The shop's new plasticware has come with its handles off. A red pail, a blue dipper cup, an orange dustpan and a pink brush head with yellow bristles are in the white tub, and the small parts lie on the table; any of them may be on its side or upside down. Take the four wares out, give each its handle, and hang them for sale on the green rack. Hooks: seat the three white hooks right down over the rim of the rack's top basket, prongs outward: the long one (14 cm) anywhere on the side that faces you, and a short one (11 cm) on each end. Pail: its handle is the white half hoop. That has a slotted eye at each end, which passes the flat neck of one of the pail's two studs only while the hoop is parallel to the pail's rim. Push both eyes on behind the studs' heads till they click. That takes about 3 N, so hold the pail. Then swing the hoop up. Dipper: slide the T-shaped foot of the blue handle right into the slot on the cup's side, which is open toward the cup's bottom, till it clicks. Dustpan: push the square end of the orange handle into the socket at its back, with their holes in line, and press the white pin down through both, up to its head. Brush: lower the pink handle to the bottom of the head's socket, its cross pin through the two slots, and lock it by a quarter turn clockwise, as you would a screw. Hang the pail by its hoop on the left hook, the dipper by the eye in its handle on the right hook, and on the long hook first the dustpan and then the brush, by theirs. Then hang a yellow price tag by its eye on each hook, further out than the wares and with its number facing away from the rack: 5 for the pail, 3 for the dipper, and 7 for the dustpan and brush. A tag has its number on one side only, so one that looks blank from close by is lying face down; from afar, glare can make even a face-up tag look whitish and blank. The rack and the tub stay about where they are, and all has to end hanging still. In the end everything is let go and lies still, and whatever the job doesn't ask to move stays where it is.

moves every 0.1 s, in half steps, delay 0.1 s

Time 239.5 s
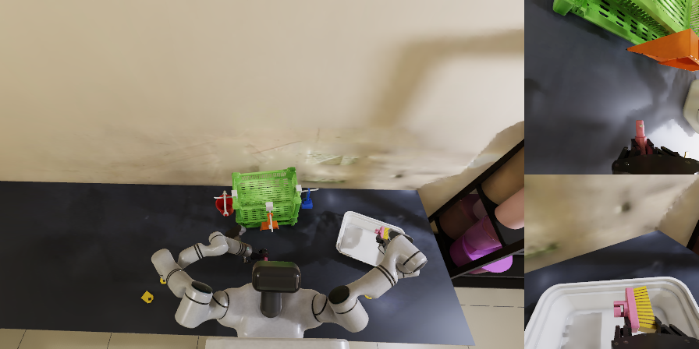C557 R646829371519574565592509463038e613719315 L502834348560580505578441519015e406766319

R502498498
hold
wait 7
L502500494496500498490e500502498
L503498478490496494490e498510486
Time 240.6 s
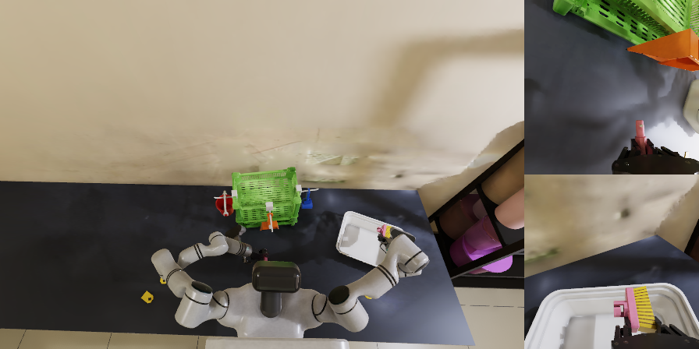C557 R647827371520574565592508462038e613717314 L502834348560580505578440520015e406766318

L507496456480492488490e493520468
L510490434470488483490e491528452
L516478424461484475490e489532436
L522462417457482469490e490536422
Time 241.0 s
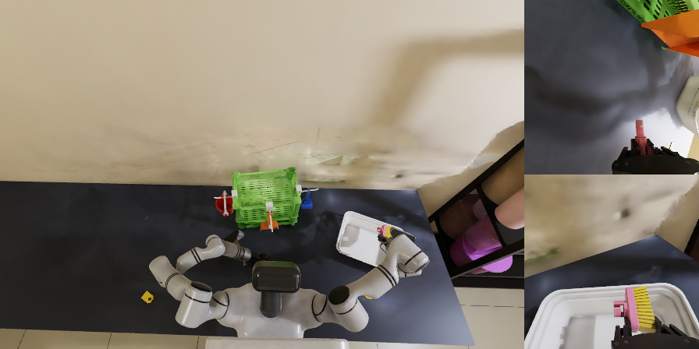C557 R647827371520574565592508462038e613717314 L504832339568574497570437534015e405770311

L526442419453478463490e494536408
L528420429453476455490e500534396
L523402447455472451490e507530386
L513384470459466447490e515522380
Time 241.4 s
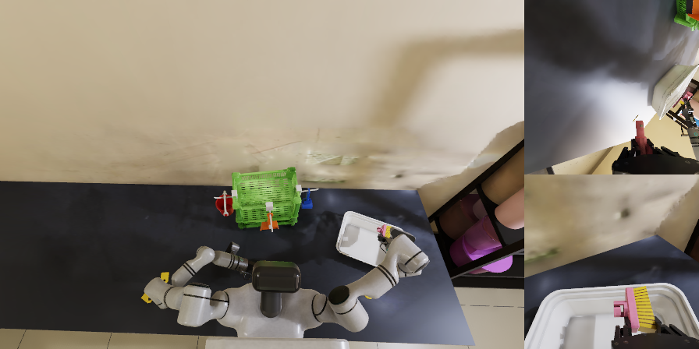C557 R647827371520574565592508462038e613717314 L509818324587549489544437564015e404777293

L500374492465464443490e523514375
L480370512471460443490e531506379
L461370529477456445490e539496383
L443376537485456448490e546490391
